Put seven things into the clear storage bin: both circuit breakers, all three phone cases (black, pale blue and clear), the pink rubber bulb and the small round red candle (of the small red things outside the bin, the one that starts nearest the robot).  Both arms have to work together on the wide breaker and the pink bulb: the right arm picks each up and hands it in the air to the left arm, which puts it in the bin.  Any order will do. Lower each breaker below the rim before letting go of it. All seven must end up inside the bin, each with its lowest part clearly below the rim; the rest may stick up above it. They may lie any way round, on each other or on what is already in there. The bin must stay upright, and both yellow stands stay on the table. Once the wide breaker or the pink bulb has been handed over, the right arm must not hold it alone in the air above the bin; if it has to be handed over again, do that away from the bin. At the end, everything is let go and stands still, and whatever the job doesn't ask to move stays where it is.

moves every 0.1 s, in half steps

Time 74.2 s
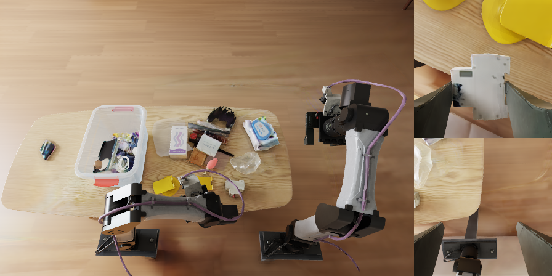C558 R595668351501589546600500498087 L488724314470576558589502545062

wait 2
L487476512500506498490
L472454525500512498490
L471454522500512498490
L459454530500514502490
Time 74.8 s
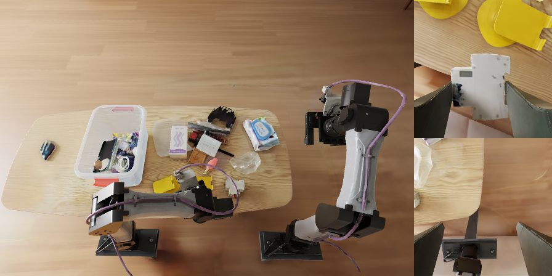C558 R595668351501589546600500498087 L487716316477578558591496542062

L448460534500518508490
L438454540500520510490
L446466531502518511490
L446468533501520513490
